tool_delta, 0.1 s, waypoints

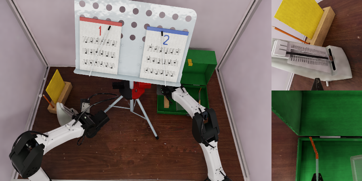R 184 1046 667, 5 82 56, 100 -2 -6, 3. L -300 967 448, -60 49 63, 74 64 20, 0. Camera 1113, 1 85 53, 100 -1 0

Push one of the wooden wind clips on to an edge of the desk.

R512502460509509514497 L513502472484503484500
